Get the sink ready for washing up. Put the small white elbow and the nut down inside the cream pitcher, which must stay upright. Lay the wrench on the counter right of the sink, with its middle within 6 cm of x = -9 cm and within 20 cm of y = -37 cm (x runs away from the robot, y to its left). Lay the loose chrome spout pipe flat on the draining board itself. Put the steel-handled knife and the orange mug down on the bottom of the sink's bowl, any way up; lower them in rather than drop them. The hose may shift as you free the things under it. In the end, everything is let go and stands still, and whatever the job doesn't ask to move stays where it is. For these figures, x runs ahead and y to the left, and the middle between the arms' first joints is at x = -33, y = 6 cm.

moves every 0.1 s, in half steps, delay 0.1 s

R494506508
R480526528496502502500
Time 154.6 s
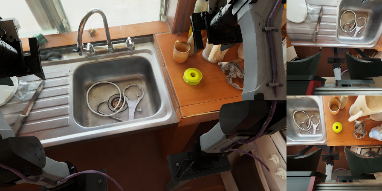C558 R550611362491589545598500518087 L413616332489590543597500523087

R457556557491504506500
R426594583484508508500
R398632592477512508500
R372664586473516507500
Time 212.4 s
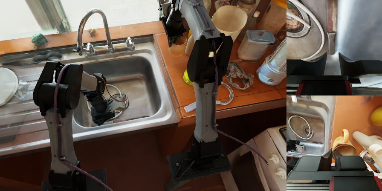C558 R527648406487595528594503535007 L447716343520597488521484404042

R429514479502512497494 L478416514512474497500
R434516472502512497494 L476416510512474497500
R437510472505512496494 L474416509515474496500
R438504473507512497494 L474418506514476498500
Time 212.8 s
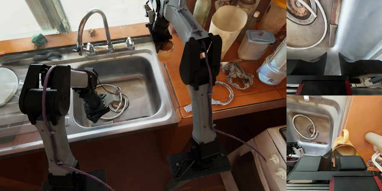C558 R512654401488596525594503535007 L441705343521597494535487407042

R443508474507512497494 L473418503514476498500
R446516476507512497494 L474420501514476498500
R450528477507512497494 L471420499514476498500
R453534476507512497494 L470420501514476498500
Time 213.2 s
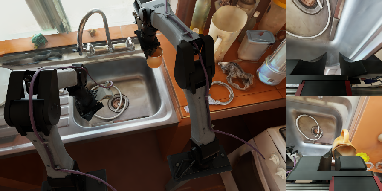C558 R502658397488596526594503534007 L437696342522598499545489411042

R459540475505510496494 L468422500514476498500
R462542478505510496494 L468422500514476498500
R468544482507510497494 L467422501516476499500
R473550483507510497494 L467420506516476499500
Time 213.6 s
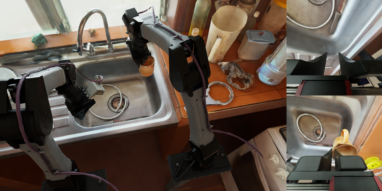C558 R492669392489596526595502532007 L430687338522598504557490419042

R480556483504510498494 L464418509517476500500
R482558484502508497494 L463414513519476501500
R483564486503508495494 L461412517520478502500
R484574484503508495494 L461410517520478502500
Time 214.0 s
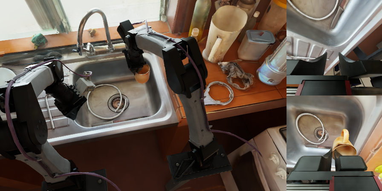C558 R488678390488595528595503531007 L424679335521597507567491427042

R488586482500506493494 L461412514519478504500
R492596480499506492494 L461412514521478505500
R496604482497506490494 L460412511521476505500
R501610478495508489494 L457410509520476507500
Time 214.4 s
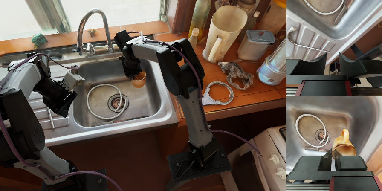C558 R483688388486594531595504531007 L418670333519597512576493435042

R504606481495508489494 L469428512518484506500
R506594485495506489494 L483444517517492504500
R509580487497506490494 L494458515514496505500
R511558491499506492494 L497462515514498505500
